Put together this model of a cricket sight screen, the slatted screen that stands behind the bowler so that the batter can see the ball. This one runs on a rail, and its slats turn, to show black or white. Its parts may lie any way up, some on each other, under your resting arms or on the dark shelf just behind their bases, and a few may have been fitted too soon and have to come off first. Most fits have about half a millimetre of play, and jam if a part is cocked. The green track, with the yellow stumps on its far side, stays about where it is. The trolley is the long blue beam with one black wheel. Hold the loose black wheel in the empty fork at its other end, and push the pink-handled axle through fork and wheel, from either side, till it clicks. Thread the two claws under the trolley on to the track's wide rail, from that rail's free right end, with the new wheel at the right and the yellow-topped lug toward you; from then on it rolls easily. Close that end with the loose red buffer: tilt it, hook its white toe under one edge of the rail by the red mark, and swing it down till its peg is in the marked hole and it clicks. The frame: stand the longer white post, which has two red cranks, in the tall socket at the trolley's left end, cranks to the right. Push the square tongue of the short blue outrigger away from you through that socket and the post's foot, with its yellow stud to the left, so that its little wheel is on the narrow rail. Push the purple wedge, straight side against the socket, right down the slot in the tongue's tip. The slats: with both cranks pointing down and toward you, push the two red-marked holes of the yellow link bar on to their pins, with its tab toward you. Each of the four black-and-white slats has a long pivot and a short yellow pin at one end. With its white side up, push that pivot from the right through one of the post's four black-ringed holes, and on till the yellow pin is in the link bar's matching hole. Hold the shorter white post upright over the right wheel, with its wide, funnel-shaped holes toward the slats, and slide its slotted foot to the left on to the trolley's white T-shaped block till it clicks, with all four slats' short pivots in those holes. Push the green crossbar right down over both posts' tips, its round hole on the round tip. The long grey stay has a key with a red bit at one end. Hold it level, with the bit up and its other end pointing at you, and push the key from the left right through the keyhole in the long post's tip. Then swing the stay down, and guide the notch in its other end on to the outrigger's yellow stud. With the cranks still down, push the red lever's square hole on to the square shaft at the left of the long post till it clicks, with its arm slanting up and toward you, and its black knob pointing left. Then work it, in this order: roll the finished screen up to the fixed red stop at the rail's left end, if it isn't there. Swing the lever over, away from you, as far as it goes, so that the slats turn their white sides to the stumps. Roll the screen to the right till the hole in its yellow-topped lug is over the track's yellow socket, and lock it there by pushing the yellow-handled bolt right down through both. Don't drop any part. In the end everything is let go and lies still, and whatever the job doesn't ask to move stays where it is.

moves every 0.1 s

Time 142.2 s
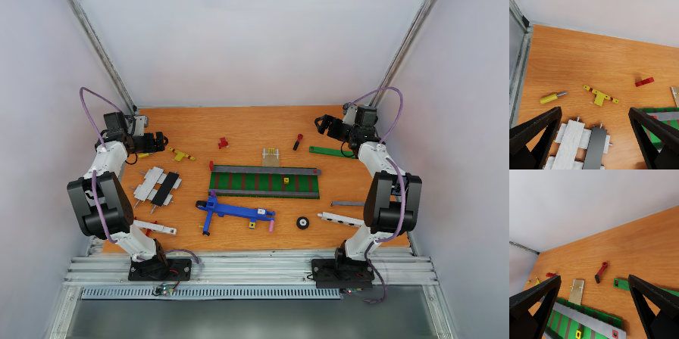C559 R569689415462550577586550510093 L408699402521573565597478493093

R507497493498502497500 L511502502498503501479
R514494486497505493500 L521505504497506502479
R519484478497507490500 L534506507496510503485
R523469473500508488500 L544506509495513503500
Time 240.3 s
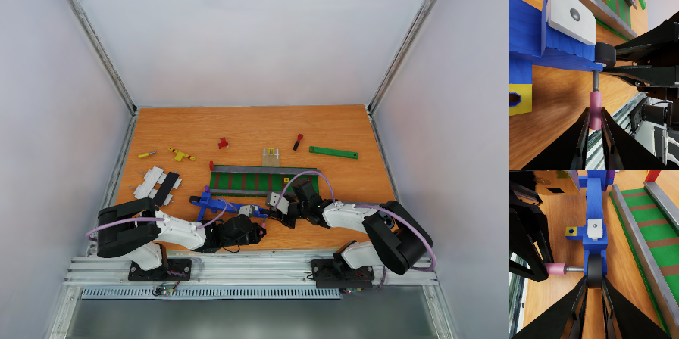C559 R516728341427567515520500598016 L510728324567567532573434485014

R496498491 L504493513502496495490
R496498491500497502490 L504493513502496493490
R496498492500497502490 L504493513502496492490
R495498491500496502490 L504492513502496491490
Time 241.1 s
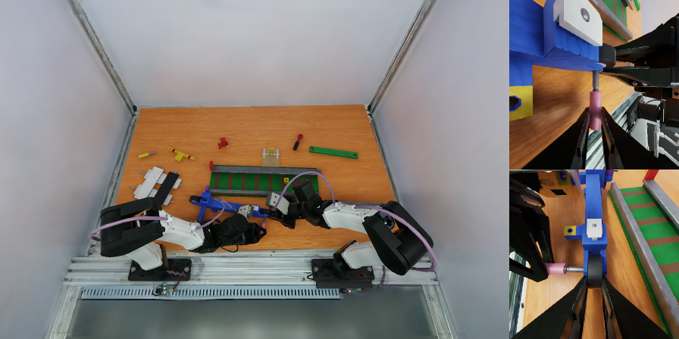C559 R516728341428568516521499598016 L510728324572562530568428484014

R495497491500496502490 L503491513501495490490
R495497491500496502490 L503491513500495490490
R495497491500496502490 L503491513501494490490
R495497491500496502490 L501495512500494492490
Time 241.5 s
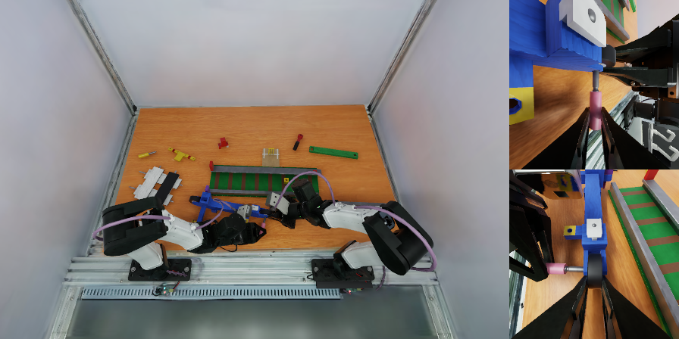C559 R516729341428568516521499598016 L510728324576559529564425485014

R495497491500496503490 L499497512500494494490
R495497491500496503490 L498498512500494496490
R494496491500496503490 L498499511501494498490
R494496491500496503490 L498499510501494500490
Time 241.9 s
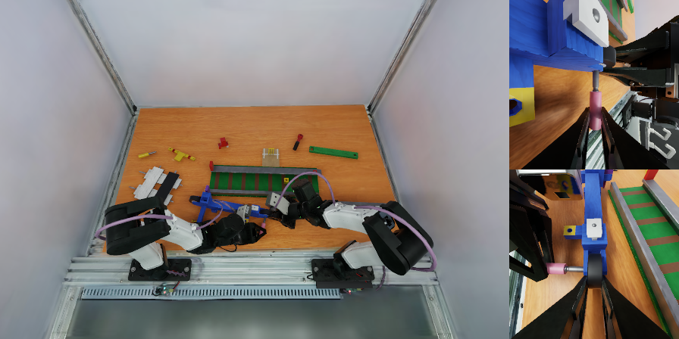C559 R516729341428568516521499598016 L510728324577557529562423485014

R494496491500496502490 L498499510501494502490
R494496491499496502490 L498499511502494503490
R494496491499496502490 L498499511502494505490
R494496491499496503490 L498499511502494506490
R494496491499496503490 L498499511503494508490
R494496491499496502490 L498499511504494508490
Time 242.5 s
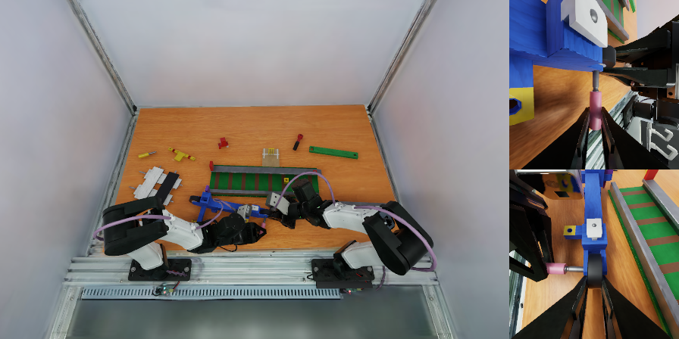C559 R516729341428568516521499598016 L510728324575559529564425485014

R494496491499496502490 L498500511504494509490
R494496491499496503490 L498500511504494509490
R494496491500496503490 L497500511504494509490
R494496491500496503490 L497499511504494509490
